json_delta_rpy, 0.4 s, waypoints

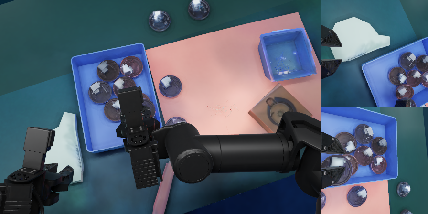R 388 78 110, 59 14 -79, 21 -98 -1, 26. L 236 249 141, 33 -6 -94, -17 -98 0, 25. Camera 148 18 1046, 26 0 -97, 1 -100 0

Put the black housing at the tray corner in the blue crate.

{"right": {"position": {"x": -33.4, "y": 31.9, "z": -52.7}, "rotation": {"roll": -0.8, "pitch": -1.3, "yaw": 4.5}, "grip": 0.00}, "left": {"position": {"x": -0.1, "y": 0.0, "z": -0.1}, "grip": 0.24}}
